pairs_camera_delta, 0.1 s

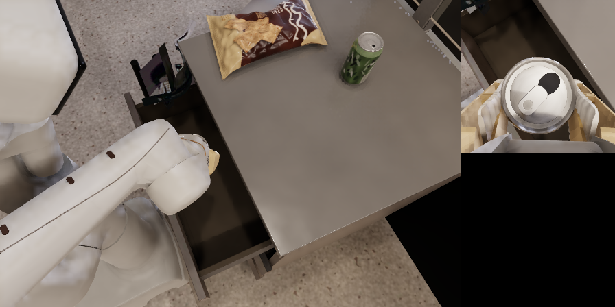R -73 0 700, 8 -10 99, 99 14 -6, 65. Camera 684, 0 -41 -91

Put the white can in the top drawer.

position x=-1 y=+16 z=+34 rotation rx=-0.3 ry=-0.3 rz=+0.0 grip=-33
